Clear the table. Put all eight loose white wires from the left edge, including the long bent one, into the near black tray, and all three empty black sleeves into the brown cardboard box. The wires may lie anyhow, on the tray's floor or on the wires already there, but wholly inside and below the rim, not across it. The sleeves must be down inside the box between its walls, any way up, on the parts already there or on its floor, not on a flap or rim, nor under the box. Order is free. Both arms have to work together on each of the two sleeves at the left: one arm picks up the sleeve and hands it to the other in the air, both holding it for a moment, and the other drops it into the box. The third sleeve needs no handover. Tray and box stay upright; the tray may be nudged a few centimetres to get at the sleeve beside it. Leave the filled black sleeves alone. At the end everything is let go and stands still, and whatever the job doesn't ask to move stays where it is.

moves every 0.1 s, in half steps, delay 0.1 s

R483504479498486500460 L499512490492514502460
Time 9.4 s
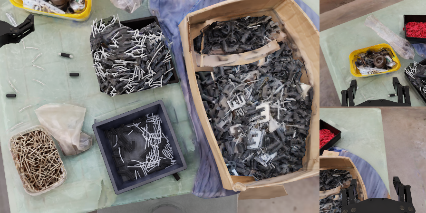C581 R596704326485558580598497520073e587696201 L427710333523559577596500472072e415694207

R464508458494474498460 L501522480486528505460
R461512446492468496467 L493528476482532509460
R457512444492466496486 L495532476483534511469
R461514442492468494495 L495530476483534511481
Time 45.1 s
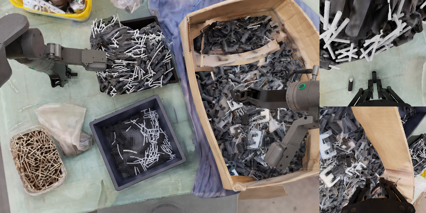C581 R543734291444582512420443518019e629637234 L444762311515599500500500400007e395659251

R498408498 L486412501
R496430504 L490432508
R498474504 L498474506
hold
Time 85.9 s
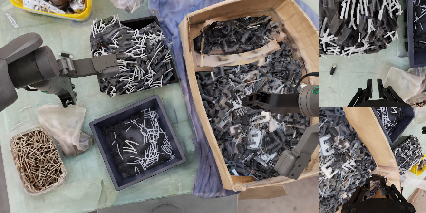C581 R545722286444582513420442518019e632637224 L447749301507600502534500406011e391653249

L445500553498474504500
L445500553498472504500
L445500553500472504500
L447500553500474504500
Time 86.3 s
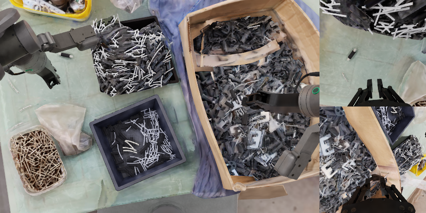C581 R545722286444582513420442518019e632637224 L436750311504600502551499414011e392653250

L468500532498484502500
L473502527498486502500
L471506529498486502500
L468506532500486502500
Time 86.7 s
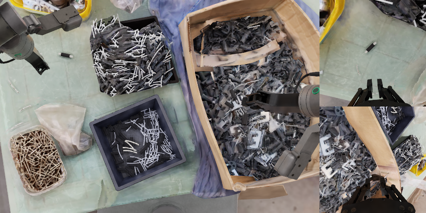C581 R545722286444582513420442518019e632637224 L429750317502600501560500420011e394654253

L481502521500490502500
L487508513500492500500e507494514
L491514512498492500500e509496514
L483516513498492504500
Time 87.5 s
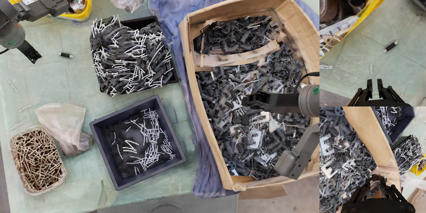C581 R545722286444582513420442518019e632637224 L424754322501600500569500427011e397655256

L492510506500494500500
L498506502e505492510
Le502490508
L494500502
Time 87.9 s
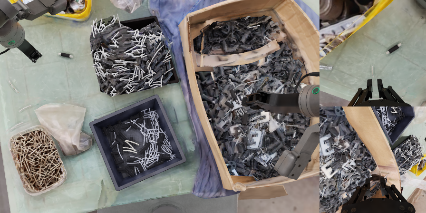C581 R545722286444582513420442518019e632637224 L424756322501600500571499429011e398655257

L496500502
hold
hold
hold
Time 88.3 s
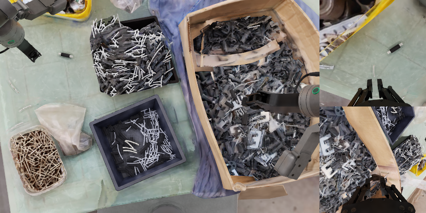C581 R545722286444582513420442518019e632637224 L424755323501600500571500429011e398655257

hold
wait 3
L498528500
L498556500
L502554492
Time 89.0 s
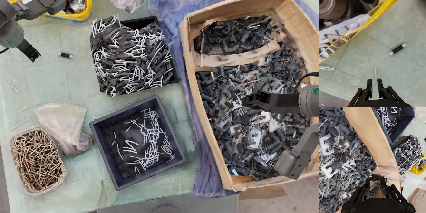C581 R545722286444582513420442518019e632637224 L423760323501600501571500429011e399656258

L502534494
L502518498
L504512498
L504508498498498500489
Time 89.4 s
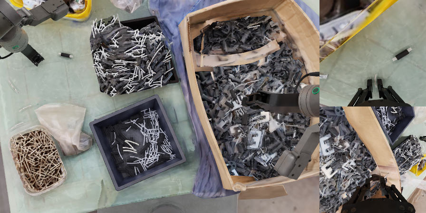C581 R545722286444582513420442518019e632637224 L423765323500600500571500429011e401659258

L502506498498498500490
L504504498
L502502498
L502502498
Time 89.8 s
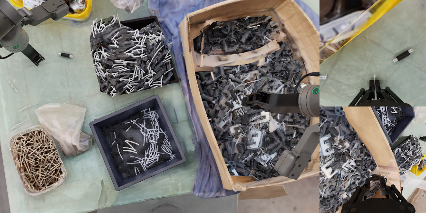C581 R545722286444582513420442518019e632637224 L423765323500600500572500430002e401658259

L502502498
L502486498
L502472498
L502434500
L502408502
L500434506
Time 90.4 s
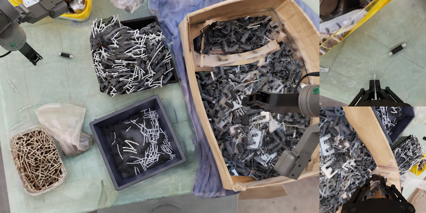C581 R545722286444582513420442518019e632637224 L423755322500600499572499430002e398655258

L500476506
hold
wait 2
L512476491
L521454483
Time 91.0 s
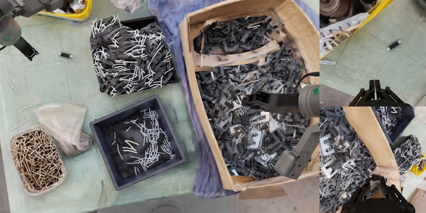C581 R545722286444582513420442518019e632637224 L423751321500600499572499430002e396652256

L539460472504510498499
L550480461504518498499
L555496449502522496499
L556498451504522496499
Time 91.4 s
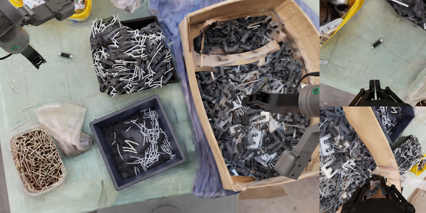C581 R545722286444582513420442518019e632637224 L432745315501600501564500423002e393651253

L554500451504522496499
L557500449502522494499e492490492
L555500449502522496499e494488496
L552498451502524498499
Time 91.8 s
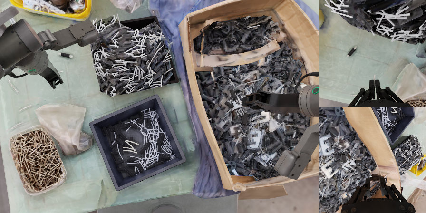C581 R545722286444582513420442518019e632637224 L443746305504600503552500415002e391650250

L556498451502524496499
L554500451502522496499
L553502449502522494499
L555502449502522494499
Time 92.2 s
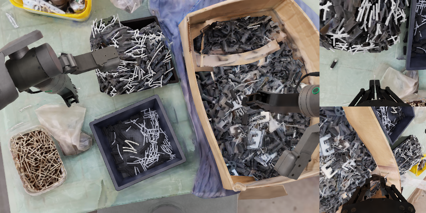C581 R545722286444582513420442518019e632637224 L454745295508600503538500407002e391650250

L555500449502522496499
L555500449502522496499e509498514
L557500447500524496499e511498517
L556498451500524496499
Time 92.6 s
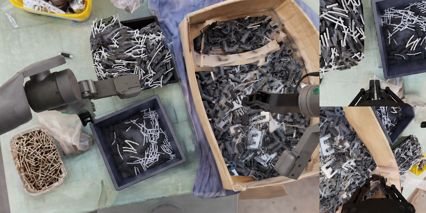C581 R545722286444582513420442518019e632637224 L464746285511599503523500403002e392651252

L558498451500522494499
L555500449502522494499
L553510449502524496499
L554518451500524496499e527510529
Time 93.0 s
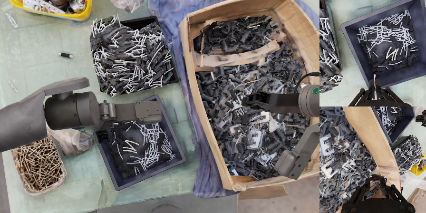C581 R545722286444582513420442518019e632637224 L475746276515599502507501400002e396653255

L544540464498520496499e530510531
L533554480500518496499
L518562493500510498499
L510560493
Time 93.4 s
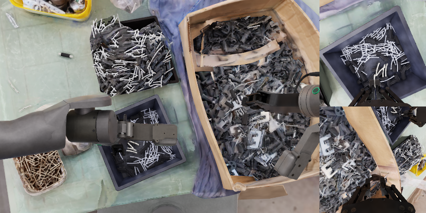C581 R545722286444582513420442518019e632637224 L483755271518598499495500400002e400656259

L504536498
L502514498500500500514
L502502502500500500509
L502500502500500500506
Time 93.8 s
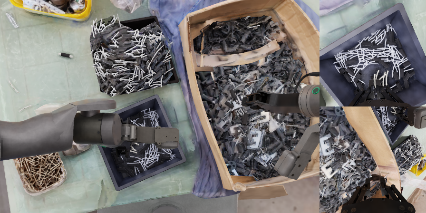C581 R545722286444582513420442518019e632637224 L483760271517598499495500400012e402659260

L500500500
hold
hold
L498482500
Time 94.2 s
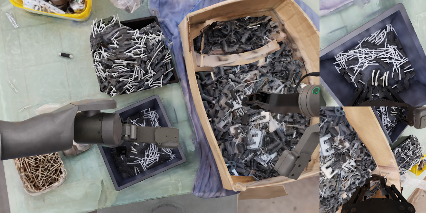C581 R545722286444582513420442518019e632637224 L483760271517598499495500400011e402658260

L494464500
L492444502
L490432503e480454501
L494454504e488466505
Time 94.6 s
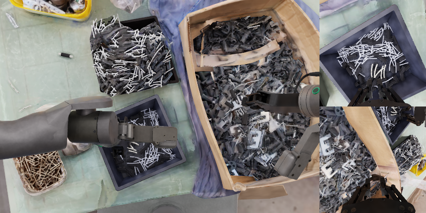C581 R545722286444582513420442518019e632637224 L482750270517598498496498400011e400655260

L496484506
hold
hold
hold
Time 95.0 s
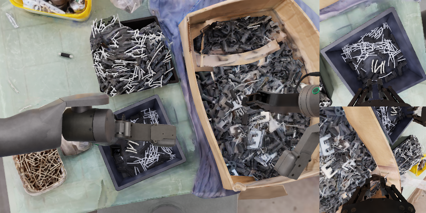C581 R545722286444582513420442518019e632637224 L481748271517598499495500400011e399650260

L481500519500508502500
L464500538500514504500
L451500557502516506500
L449502557502518504500
L447502557502518506500
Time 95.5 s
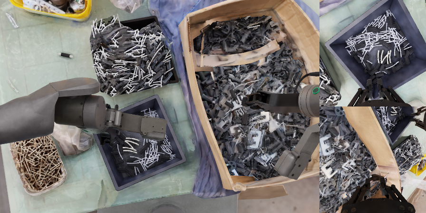C581 R545722286444582513420442518019e632637224 L474748279516599497482499402011e398644262

L445502555502518506500
L447500551502518504500
L442500549502516506500
L438500543502518506500
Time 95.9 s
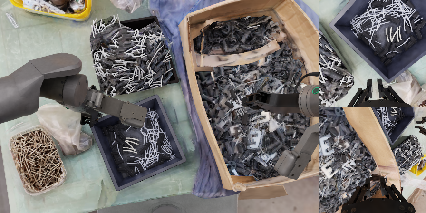C581 R545722286444582513420442518019e632637224 L463749289512599496469500405011e397637262

L436500539502518504500
L432502532502516504500
L431502526502516506500
L429502520500518506500
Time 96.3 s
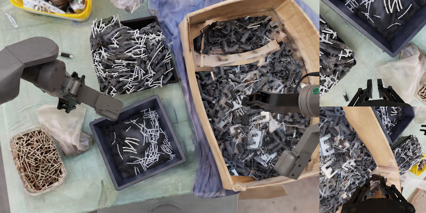C581 R545722286444582513420442518019e632637224 L451749295508600496457500410011e394634259

L429500518502518504500e477500471
L429500518502518504500e474502467
L431502514500516504500
L431502516502516504500
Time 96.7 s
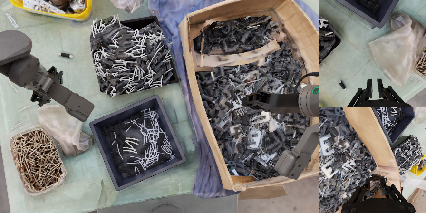C581 R545722286444582513420442518019e632637224 L437749298505600496444500417011e390633254

L429502516502518504500
L429502516502518504500
L429500516502516504500e485506473
L454500510502508502500e487508479
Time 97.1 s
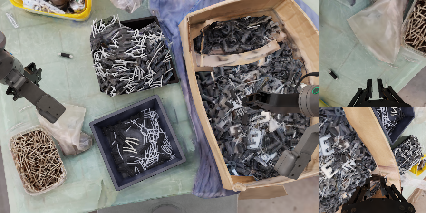C581 R545722286444582513420442518019e632637224 L424749301502600498433500426011e388632250

L464504508502508502500
L462506508502512502500
L456506508502510502500
L470502506
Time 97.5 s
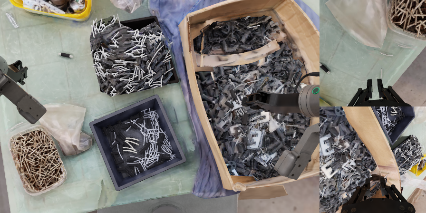C581 R545722286444582513420442518019e632637224 L416750303501600499428500431011e386633247

L480506505500504502500
L482510505500506502500
L484514503500506502500
L486512501500506500500
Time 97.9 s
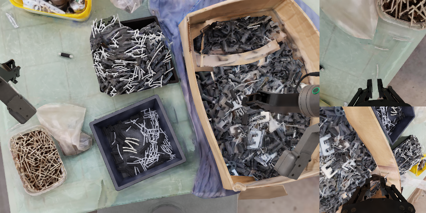C581 R545722286444582513420442518019e632637224 L413752304500600499426500433011e386633247

L488512501
L486512503500504502500
L486512503500506502500
L492508500e498510494
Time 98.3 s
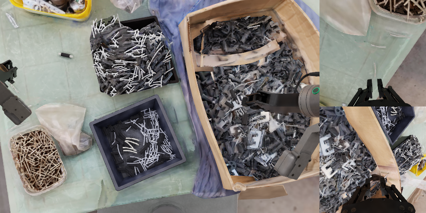C581 R545722286444582513420442518019e632637224 L411754304500600500423500436011e386634247

L494504498e498508492
hold
hold
hold
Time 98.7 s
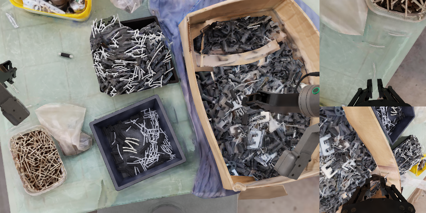C581 R545722286444582513420442518019e632637224 L410754304500600500423500436011e386635248

L498516500
L498534500
L498544498
L496544496500498502500
L496534498
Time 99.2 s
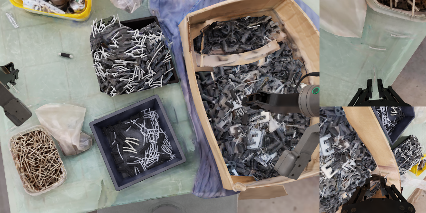C581 R545722286444582513420442518019e632637224 L410761304500600500423500436011e388637250

L500526498
L500518500
L500514498
L500508500500500500489
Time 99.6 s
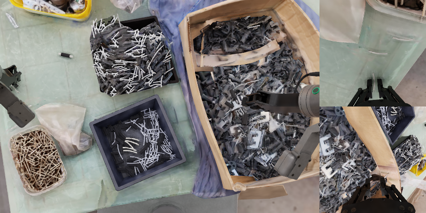C581 R545722286444582513420442518019e632637224 L410765304500600500424500435010e389639252

L500506500500500500490
hold
hold
hold
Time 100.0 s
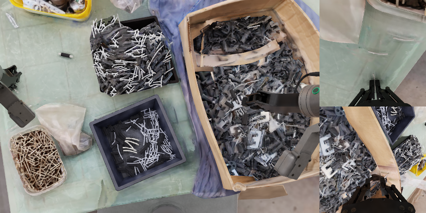C581 R545722286444582513420442518019e632637224 L409765304500600500424500435002e389639251

hold
L500486498
L500472498
L500434502
L502408504
L507434510
